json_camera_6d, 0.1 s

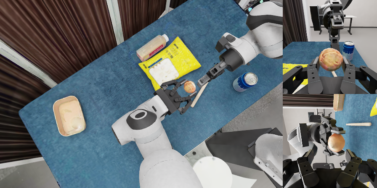R 220 -41 808, -78 62 11, 21 8 97, 68. L 178 -22 838, 80 -48 37, 57 80 -18, 45. Camera 1007, 0 -21 -98
{"right": {"position": [0.220, -0.041, 0.808], "rotation": [-0.593, -0.782, 0.193, 0.206, 0.084, 0.975], "gripper": 0.068}, "left": {"position": [0.178, -0.022, 0.838], "rotation": [0.208, -0.348, -0.914, 0.570, 0.803, -0.176], "gripper": 0.045}}

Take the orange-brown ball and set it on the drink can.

{"right": {"position": [0.201, -0.035, 0.827], "rotation": [-0.566, -0.806, 0.173, 0.214, 0.058, 0.975], "gripper": 0.068}, "left": {"position": [0.178, -0.022, 0.838], "rotation": [0.208, -0.348, -0.914, 0.569, 0.803, -0.176], "gripper": 0.005}}
